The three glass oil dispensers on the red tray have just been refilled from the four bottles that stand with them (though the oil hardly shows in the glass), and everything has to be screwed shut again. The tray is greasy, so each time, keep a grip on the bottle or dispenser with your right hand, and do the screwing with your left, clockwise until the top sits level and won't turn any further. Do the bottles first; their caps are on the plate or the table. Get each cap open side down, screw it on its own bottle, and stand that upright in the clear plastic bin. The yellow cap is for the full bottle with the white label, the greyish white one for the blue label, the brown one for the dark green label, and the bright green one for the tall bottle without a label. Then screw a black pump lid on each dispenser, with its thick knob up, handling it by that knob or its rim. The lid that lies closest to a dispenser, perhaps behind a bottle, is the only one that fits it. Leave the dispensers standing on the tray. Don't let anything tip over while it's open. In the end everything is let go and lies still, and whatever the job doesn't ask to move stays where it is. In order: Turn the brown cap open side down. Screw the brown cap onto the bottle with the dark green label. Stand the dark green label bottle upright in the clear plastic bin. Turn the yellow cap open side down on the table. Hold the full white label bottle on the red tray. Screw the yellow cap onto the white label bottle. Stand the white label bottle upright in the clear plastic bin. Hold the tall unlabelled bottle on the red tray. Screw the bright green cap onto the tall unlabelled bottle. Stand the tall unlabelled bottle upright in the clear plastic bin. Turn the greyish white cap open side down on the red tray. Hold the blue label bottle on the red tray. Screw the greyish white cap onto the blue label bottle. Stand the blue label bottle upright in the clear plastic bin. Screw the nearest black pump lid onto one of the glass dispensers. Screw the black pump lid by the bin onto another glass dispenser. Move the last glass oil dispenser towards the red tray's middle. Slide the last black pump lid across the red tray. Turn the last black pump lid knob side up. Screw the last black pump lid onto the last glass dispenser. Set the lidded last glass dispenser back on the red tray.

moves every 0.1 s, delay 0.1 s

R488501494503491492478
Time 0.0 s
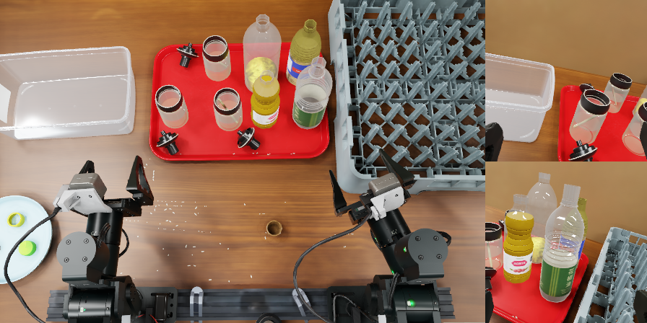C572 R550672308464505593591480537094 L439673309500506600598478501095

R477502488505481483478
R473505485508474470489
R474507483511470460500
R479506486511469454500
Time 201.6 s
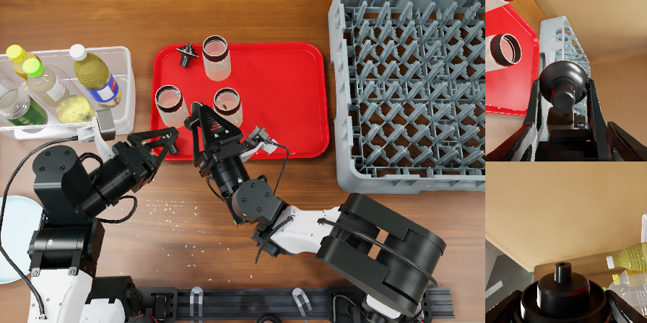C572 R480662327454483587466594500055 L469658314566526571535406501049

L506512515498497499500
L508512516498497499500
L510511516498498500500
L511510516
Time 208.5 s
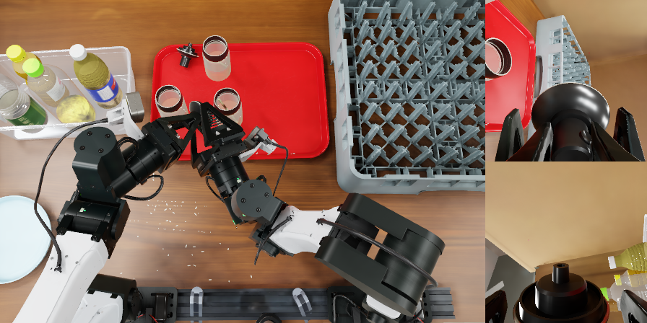C572 R480662327455483588465594500076 L478662324567525570535406500028

R521515479504502485500 L491493487507504509490
R527520471507500477500 L481489484511503515490
R538521477512502465514 L465491484511499527490
R547520486515503455514 L453492486511496536490
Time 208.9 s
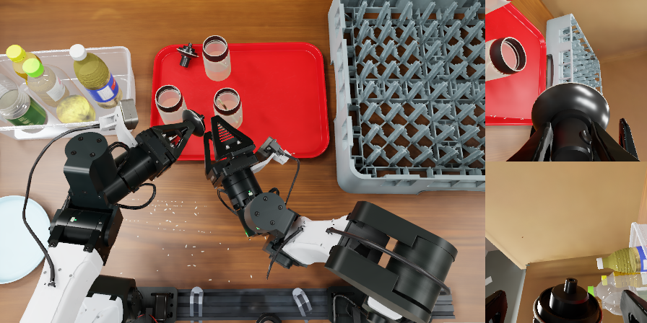C572 R487665321454486587478597504079 L473664319564532570544410501028

R551524506516509443507 L439497483507494547490
R553530523516515434500 L428504479502492555490
R535545529515516426500 L420510472496491560490
R518557528512516420500 L415512466492491562490
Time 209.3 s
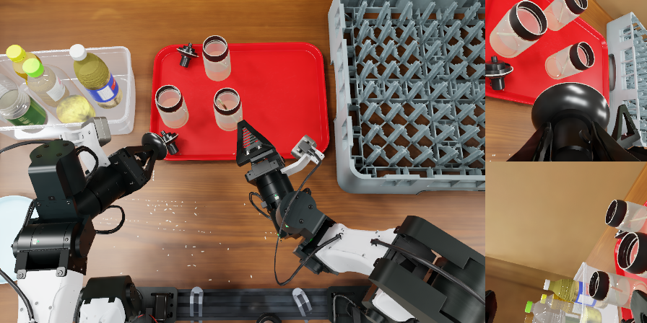C572 R503671324460498592532593516090 L454669310539560570577437511028

R496568525511515418500 L424510466491492555490
R483565526512514419500 L434508467491494548490
R477556520511510431500 L453504476494496534490
R476549515509508441500 L467502484496497522490
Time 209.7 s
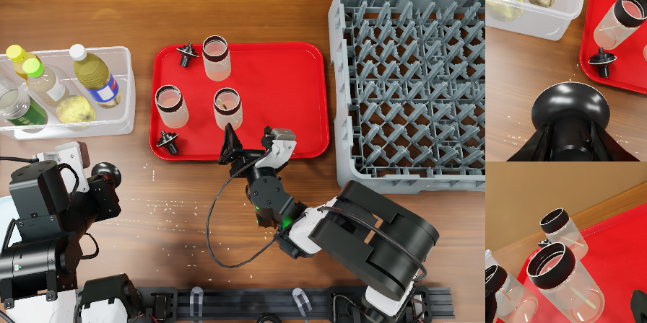C572 R500691333477513596589542516090 L434673298498576565596484521028

R484535509506506460500 L481502490497498513490
R489527505504504473500 L490505493496498506490
R497516502502503485500 L495505495497499503490
R499511500501502491500 L497505496497499502490
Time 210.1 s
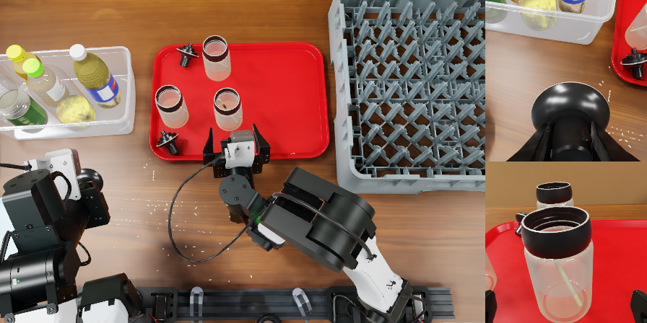C572 R492700337486514598599503513090 L428672296486575564597498523028

R501509498500502494500 L498504497
R501509498499501496500 L498504497
R500510498499501496500 L499504498
R500510498499501497500 L500503499
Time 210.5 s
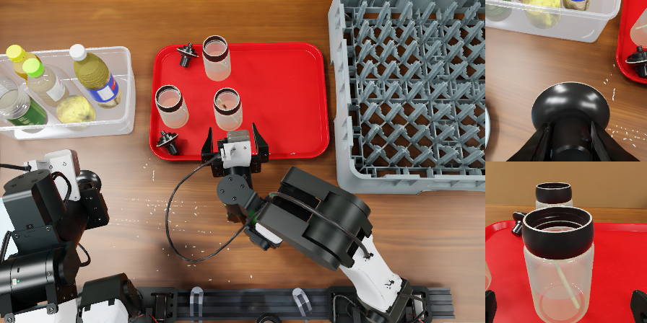C572 R493700337488513598599500512090 L427672295484576563597500524028

R500509498 L500503499
R501505498 L500503499
L500502500
L501502500
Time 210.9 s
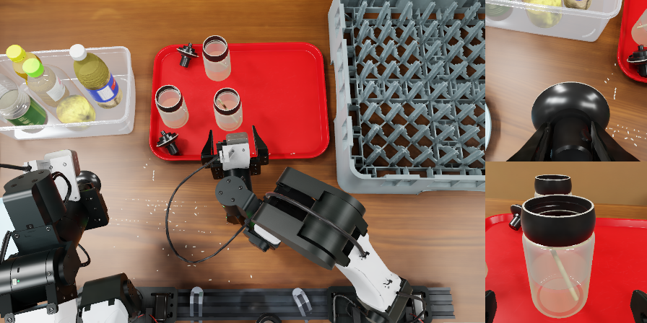C572 R493702336489514598599498512090 L427672295484576563597500524028

L501502500
L500502500
hold
hold
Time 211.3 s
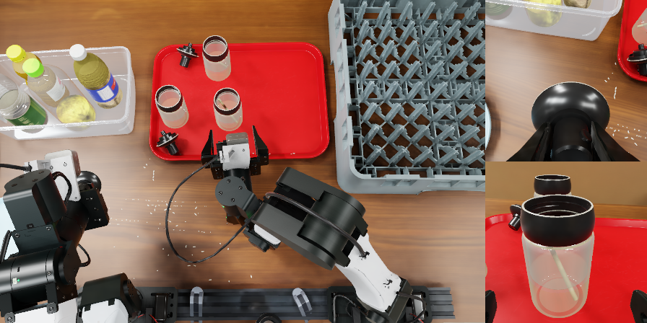C572 R493702336489514598599498512090 L427673295484577562597500524028

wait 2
R497501502500499500500
R494501503500498500500
R489500511
R486499518500497500500
R488501526500497500500
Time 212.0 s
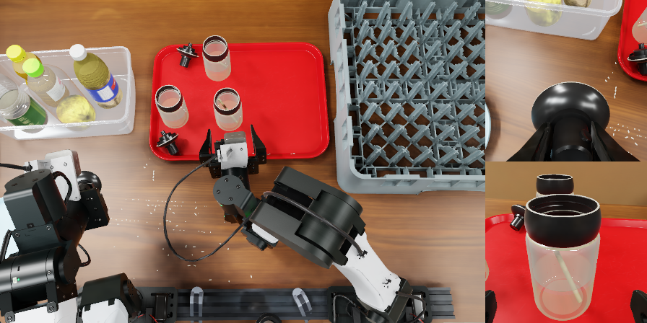C572 R491703337489514598599498512090 L427673295484577562597500524028

R492504530
R498505530499499499500
R500504526
R500502518499499500500
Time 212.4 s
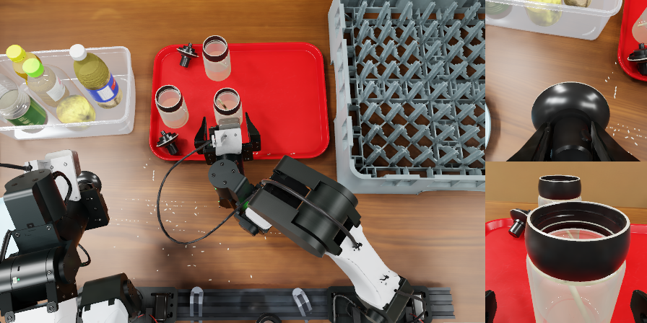C572 R489704346489514598599498512090 L427673295484577562597500524028

R500501513
R500502508
R500501506
R500501505
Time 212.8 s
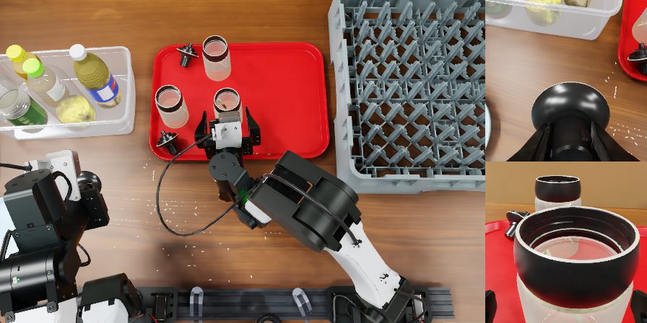C572 R489704348489514598599498512090 L427673295484577562597500524028

R500501505
R500501505
R501501504
R500501503
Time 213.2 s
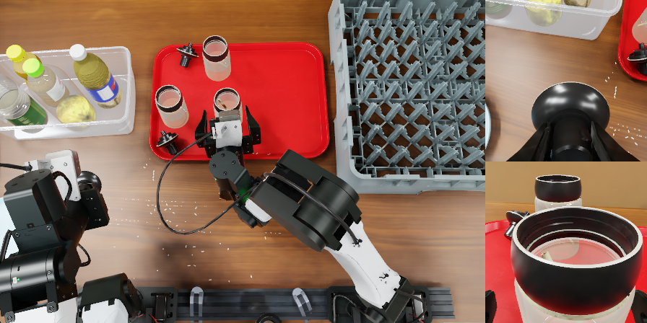C572 R489704349488514598599498512090 L427673295484577562597500524028

hold
hold
hold
hold
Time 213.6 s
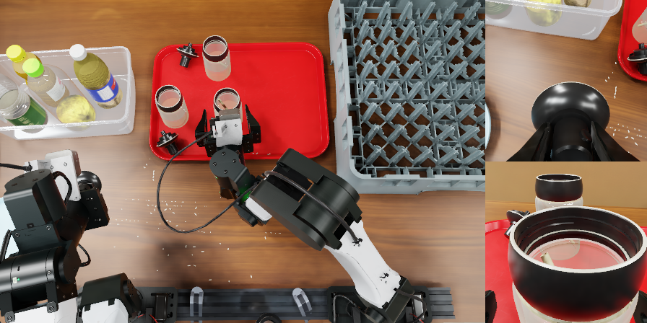C572 R488704350488515598599498513090 L427673295484577562597500524028

hold
R501500500500501500460 L501494504501493493490
R501500500500501500460 L502488509502486487490
R500500500500500500460 L509473523501479478490
R499500499500500500460 L515454537503473472490
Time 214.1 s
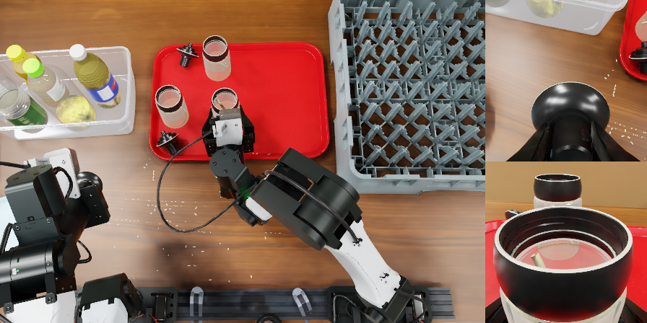C572 R489704350488515598599498512062 L428674296486580558595495531028

R499500499500500500460 L526446552501469468490
R500500499500500500460 L532447558498466467490
L540456563495464468490
L545465565493462470490
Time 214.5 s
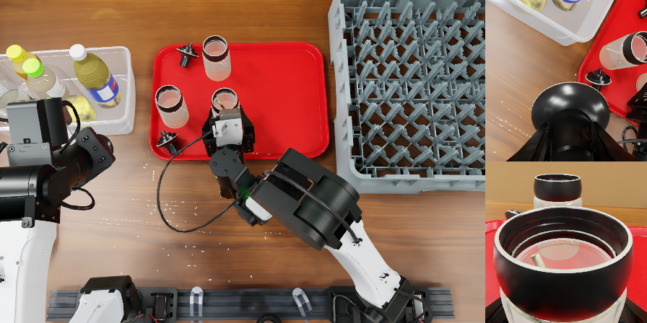C572 R489704350488515598599498512062 L436662311497588547579473555028

L552475562492462474490
L557483560491461476490
L562496553490462480490
L565503549490462482490
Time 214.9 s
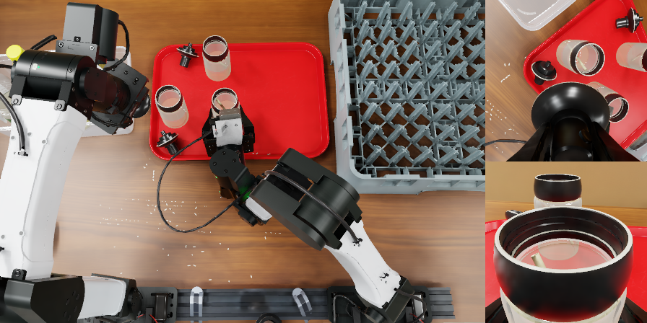C572 R489704350488515598599498512062 L454658331505594533550470581028

L568513541489463486490
L570519535489464488490
L567523525491470491490
L562523517492476494490
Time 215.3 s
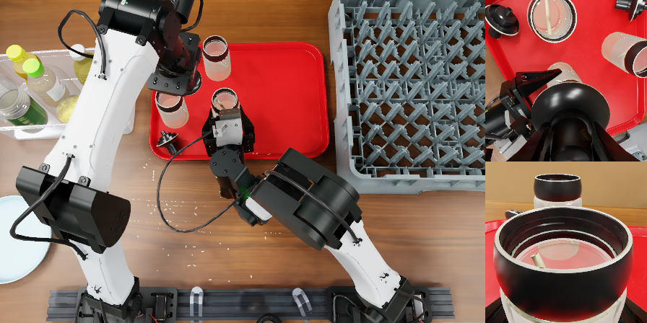C572 R489704350488515598599498512062 L476666345506598519519480596028

L547515508494484496490
L536509503497490497490
L521500501500493498490
L513495500501495498490
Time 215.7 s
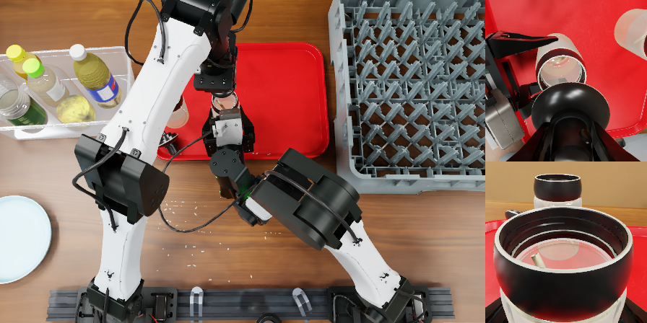C572 R489704350488515598599498512062 L489674348505599511506488599028

L509493501502497498490
L508495501
L508496500
L508496500
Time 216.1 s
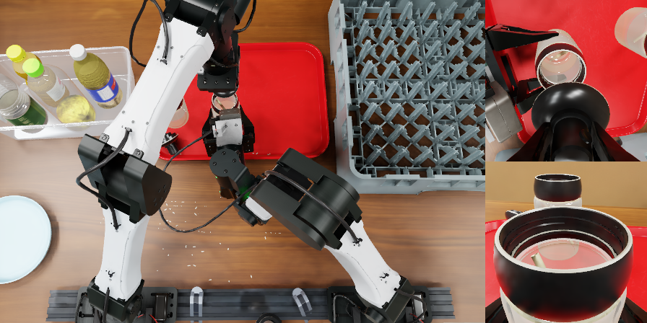C572 R489704350488515598599498512062 L490673348506599512503488599028

L507496500
L505497500
hold
hold
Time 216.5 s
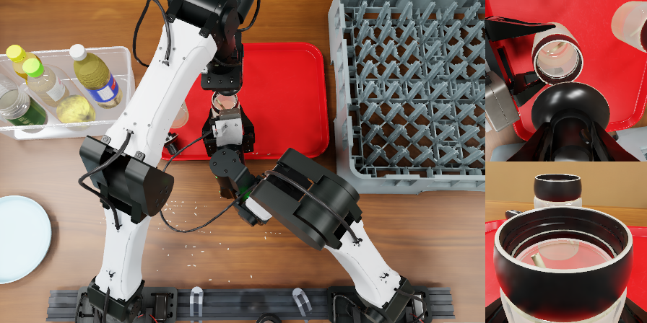C572 R489704350488515598599498512062 L492672348507599513502486599028

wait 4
L498502500499500500490
L497504499499499501490
L494510500497498501490
L491516500496497502490
L490526500493497503490
L491533500492498504490
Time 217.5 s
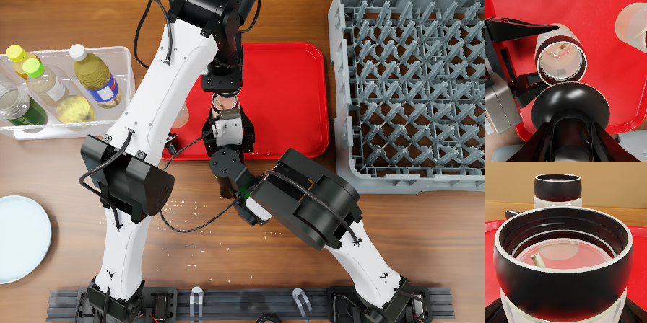C572 R489704350488515598599498512062 L492674347505599510501489599028

L492534502492498504490
L492532501492498504490
L492525501493498503490
L492518501495498502490
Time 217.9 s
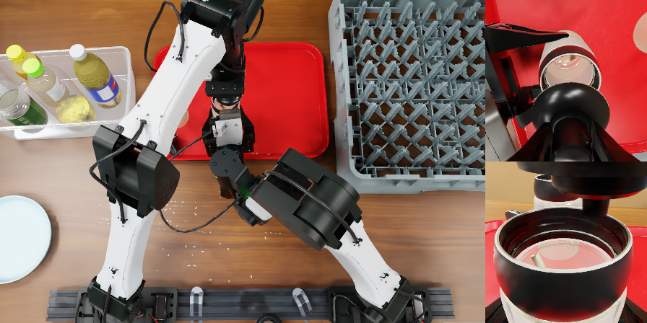C572 R489704350488515598599498512062 L492682347502600504502496600028

L492511502497498501490
L492506502
L492504502
L492504502
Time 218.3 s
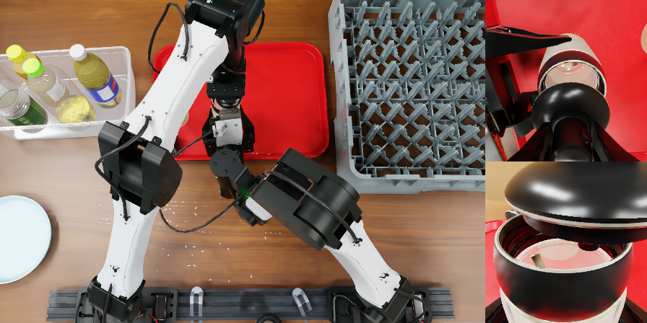C572 R489704350488515598599498512062 L492685347501600502502498600028

L492504502
L492504502
L494504501
L496504499
L498504498
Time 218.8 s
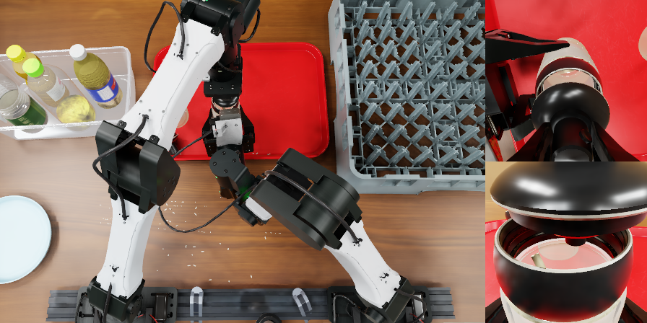C572 R489704350488515598599498512062 L490685348501600501500499600028

L499503498
hold
hold
hold
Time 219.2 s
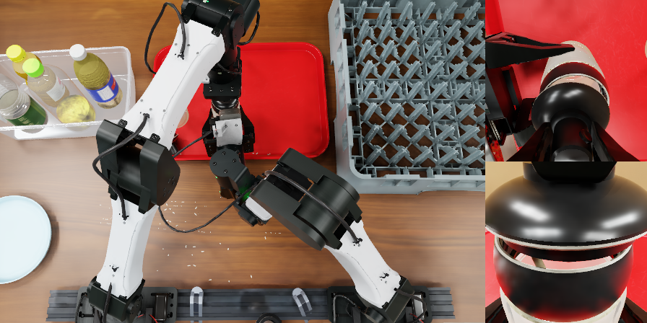C572 R489704350488515598599498512062 L490686347500600500500500600028

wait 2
L500498501
L500498501
L500498501
L500498501
L500498501
L500500501501500500507
L500502501
L500508500499500501500
L499512498
